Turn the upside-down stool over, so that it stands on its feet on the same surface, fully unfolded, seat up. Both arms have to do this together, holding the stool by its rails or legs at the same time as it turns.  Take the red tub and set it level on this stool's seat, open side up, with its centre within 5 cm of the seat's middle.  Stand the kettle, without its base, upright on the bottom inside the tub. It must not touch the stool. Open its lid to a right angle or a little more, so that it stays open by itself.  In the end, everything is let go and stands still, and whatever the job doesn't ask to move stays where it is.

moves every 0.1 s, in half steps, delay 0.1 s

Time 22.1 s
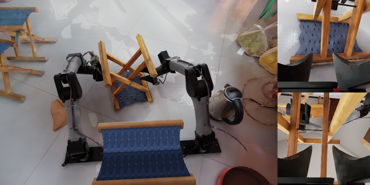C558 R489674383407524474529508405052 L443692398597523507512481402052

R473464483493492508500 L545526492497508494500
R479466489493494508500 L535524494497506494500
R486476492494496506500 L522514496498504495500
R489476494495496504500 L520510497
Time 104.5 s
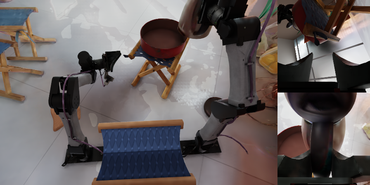C558 R557587397500521598600500500033 L466648402598495517494582557051

R419496495503480499490
R416516509498482499490
R414530517496480498490
R412540525495482497490
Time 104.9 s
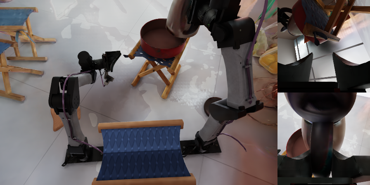C558 R544583394488516598599501512033 L466648402598495517494582557051

R419574532487484495490
R426608535478484490490
R436622534473486488490
R455608521478488490490
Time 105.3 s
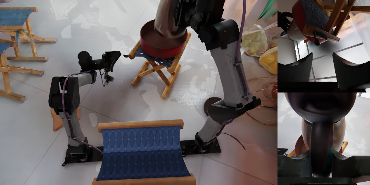C558 R532590398480518596598501521033 L466648402598495517494582557051

R467580511487492495490
R478566504490492497490
R489548492492494498490
R493530487
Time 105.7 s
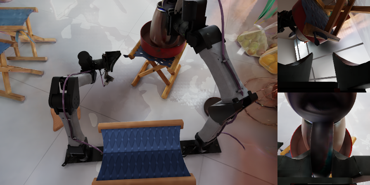C558 R527604402477525594597499524033 L466648402598495517494582557051

R495534488
R492542493495496497490
R491542495495496497490
R491546495492496498490
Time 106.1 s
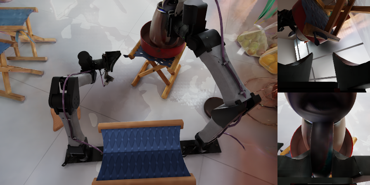C558 R527604402477523595597500524033 L466648402598495517494582557051

R491548495490496497490
R490552497489496494490
R489554499488496496490
R491552500488496496490
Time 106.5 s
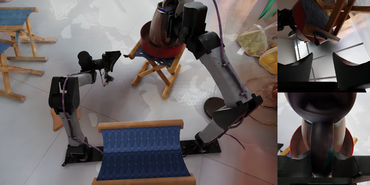C558 R527605402477521595597500524033 L466648402598495517494582557051

R490550497488496493490
R490550497488496493490
R492548498487496495490
R492548498487496495490
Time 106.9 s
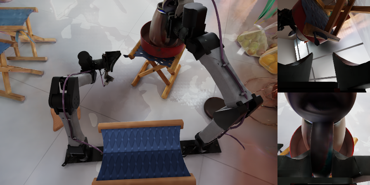C558 R527605402477520595597500524033 L466648402598495517494582557051

R492546498488496493490
R491544500488496493490
R492540502489498494490
R491536504489498494490
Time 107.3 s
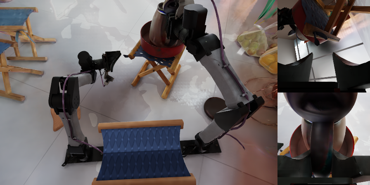C558 R527606401477521595597501523033 L466648402598495517494582557051

R492534507491498495490
R492532507491498495490
R491530509491498495490
R491528509493498496490
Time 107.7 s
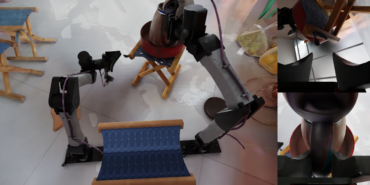C558 R527607401477522595597501524033 L466648402598495517494582557051

R493526510493498496490
R493524510495498497490
R493524510495498497490
R493522510495498497537
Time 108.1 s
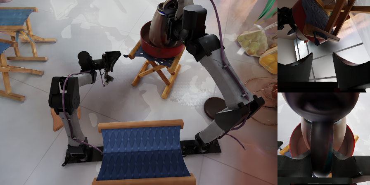C558 R527607400476523595597500524033 L466648402598495517494582557051

R493522510495500497537
R495518509496500498531
R504494500
R506480497505502503500
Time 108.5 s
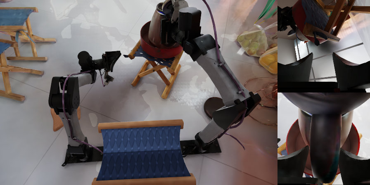C558 R526613402476528593597498525069 L466648402598495517494582557051

R506478497507502504500
R506478497507502504500
R510480485505502503500
R512480473
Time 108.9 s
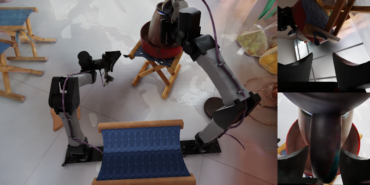C558 R526613402476528593597499525069 L466648402598495517494582557051

R520480445
R528472419507502504500
R528462418508502507500
R532460415508504507500
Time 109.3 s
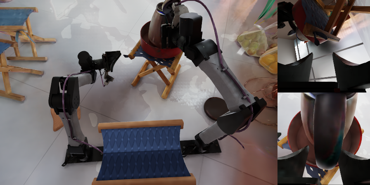C558 R526615395474529592596498528069 L466648402598495517494582557051

R534474421504508505500
R534488428504508502500
R532488440504510502500
R530486457504510502500
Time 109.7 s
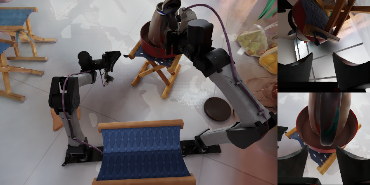C558 R529612382472527592596499529069 L466648402598495517494582557051

R527486462504510502500
R527490467504510502500
R526490469502508501500
R526488473503508504500
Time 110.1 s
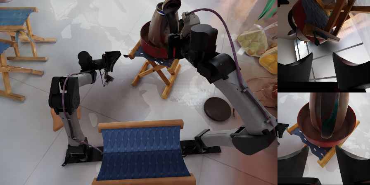C558 R530612377472526592596499529069 L466648402598495517494582557051

R525486475503508504500
R522488476503508504500
R520488475504508502500
R522490476504508502500
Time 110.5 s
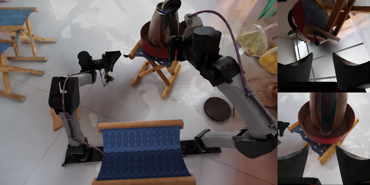C558 R531611373472526592596499529069 L466648402598495517494582557051

R521490482502508501500
R520490488502510501500
R518490492504508502500
R517488493503508504500
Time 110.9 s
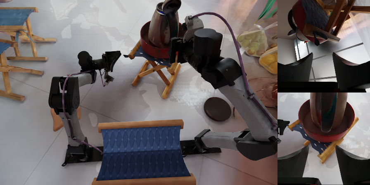C558 R532612372472527592596499529069 L466648402598495517494582557051

R519488494503508504500
R519486494503508504500
R516486495504508502500
R513488498504506502500
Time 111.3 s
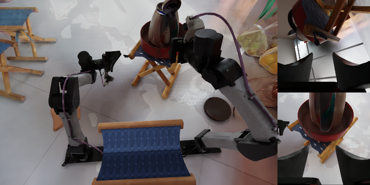C558 R533611371474526593596499527069 L466648402598495517494582557051

R507492499
R503496499
hold
hold
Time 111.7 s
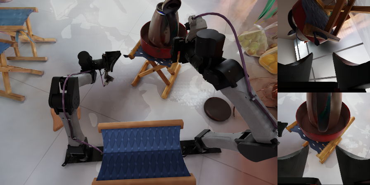C558 R534610371476525594597499525069 L466648402598495517494582557051

hold
hold
hold
hold
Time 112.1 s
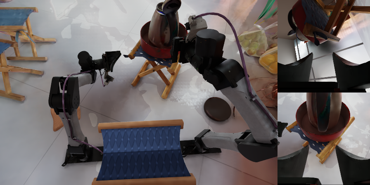C558 R534610371476525594597499525069 L466648402598495517494582557051

hold
hold
hold
hold
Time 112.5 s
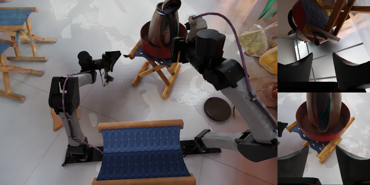C558 R534610371476525594597499525069 L466648402598495517494582557051

hold
hold
hold
hold
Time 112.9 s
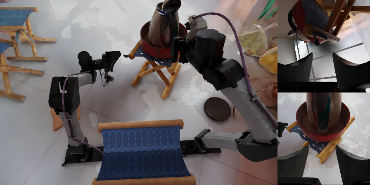C558 R534610371476525594597499525069 L466648402598495517494582557051

done
